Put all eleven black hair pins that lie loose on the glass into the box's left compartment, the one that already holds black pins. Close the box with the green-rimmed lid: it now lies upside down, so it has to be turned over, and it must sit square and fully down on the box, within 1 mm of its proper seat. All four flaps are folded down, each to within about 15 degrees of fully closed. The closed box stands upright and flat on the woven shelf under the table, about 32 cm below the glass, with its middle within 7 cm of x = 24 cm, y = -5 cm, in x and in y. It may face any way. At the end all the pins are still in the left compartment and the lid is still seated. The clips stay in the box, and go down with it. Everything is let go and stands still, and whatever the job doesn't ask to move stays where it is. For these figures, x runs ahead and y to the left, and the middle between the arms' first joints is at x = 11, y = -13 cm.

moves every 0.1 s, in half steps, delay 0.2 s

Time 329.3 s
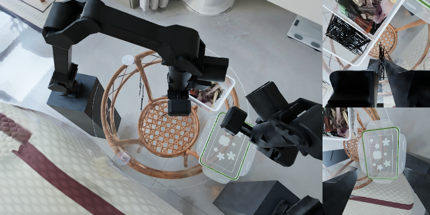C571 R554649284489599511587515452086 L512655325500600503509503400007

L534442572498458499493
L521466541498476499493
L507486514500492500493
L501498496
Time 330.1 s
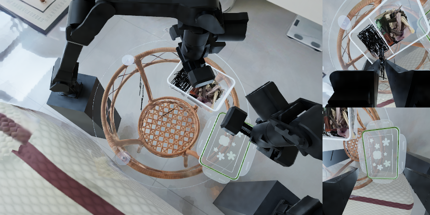C571 R554649284489599511587515452086 L518645337498600503534503406007

L505512504498498499493
L516546516498494499493
L521588528500492500493
L520610535499490502493
L513604532499490502493
L506572524500492500493
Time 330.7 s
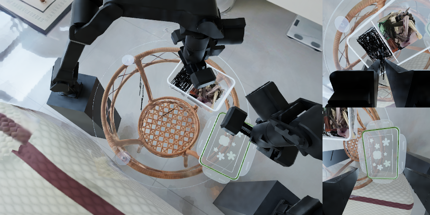C571 R554649284489599511587515452086 L520657341499600502537502407007

L501532508
L502506501
hold
hold
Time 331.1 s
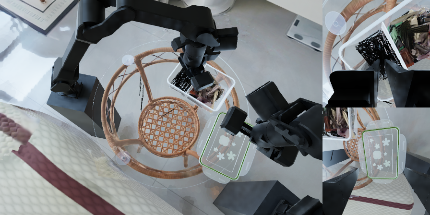C571 R554649284489599511587515452086 L521669345499600502542502409007

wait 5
L500500500500500500514
L498500499500500500513
L500500500500500500512
hold
hold
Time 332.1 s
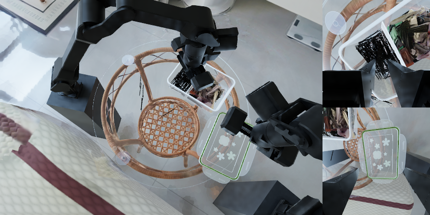C571 R554649284489599511587515452086 L521669345499600502542502409022

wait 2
L499480502
L497462500
L486448498500484500500
L473446495498468499500
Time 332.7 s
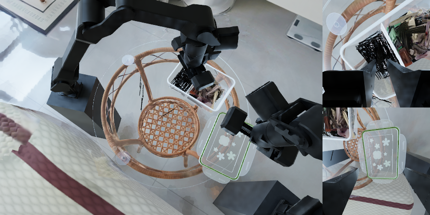C571 R554649284489599511587515452086 L521666345499600502542502409020

L465452495498458499500
L460458492497458500500
L457464493499458502500
L455466491498458499500
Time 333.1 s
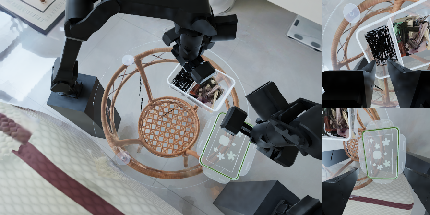C571 R554649284489599511587515452086 L516656344499600502560502420020

L474482494498476499500
L491494498500492500500
hold
hold
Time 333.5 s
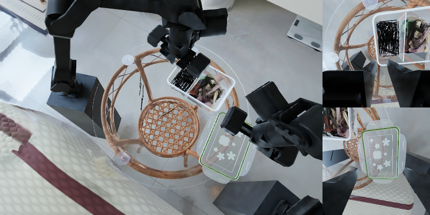C571 R554649284489599511587515452086 L509651343498600502576502435020

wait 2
L497504500500498500500
L488512498500490500500
L477524496500478500500
L465534495498468499500
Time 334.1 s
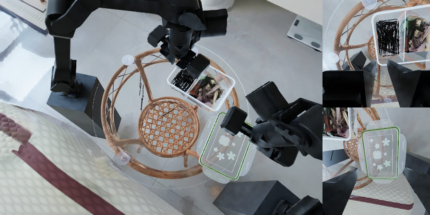C571 R554649284489599511587515452086 L508652343498600502577502436020

L454546493497462500500
L445552488497458500500
L436556489500456500500
L432558490500454500500
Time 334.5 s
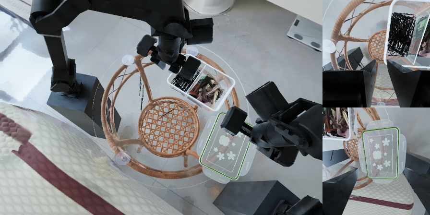C571 R554649284489599511587515452086 L501658342498600501589502454020

L432558490500456500500
L434552492498460499500
L441546493498466499500
L453536494500474500500
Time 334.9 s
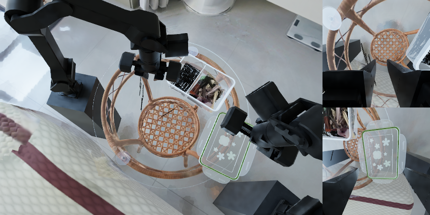C571 R554649284489599511587515452086 L486671339498600501599502487020

L473522495500484500500
L490508499500492500500
hold
hold
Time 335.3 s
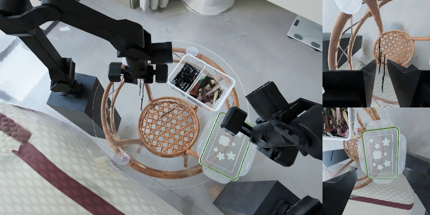C571 R554649284489599511587515452086 L479675338498600501600502499020

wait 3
L501502498500500500508
L503506497500500500508
L505508497500500500505
L504508498
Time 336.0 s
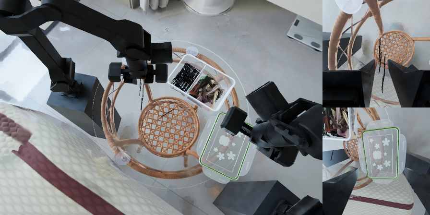C571 R554649284489599511587515452086 L479675338498600501600502500026

L503508500
L501508498
L501508498
L498508499
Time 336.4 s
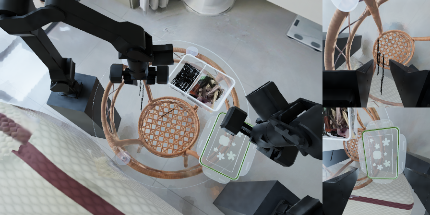C571 R554649284489599511587515452086 L480677338498600501600502499029

L500508500
L498508499
L500508500
L499508502
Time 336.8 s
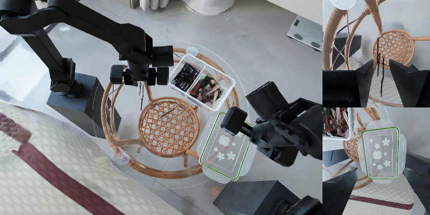C571 R554649284489599511587515452086 L480678338498600501600502499029

L498508499
L500500500
L500500500
hold
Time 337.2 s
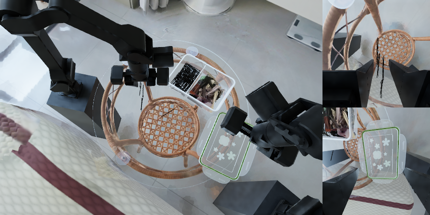C571 R554649284489599511587515452086 L481679338498600501600502499029

hold
hold
hold
L500500500498500499471
L498500499500500500471
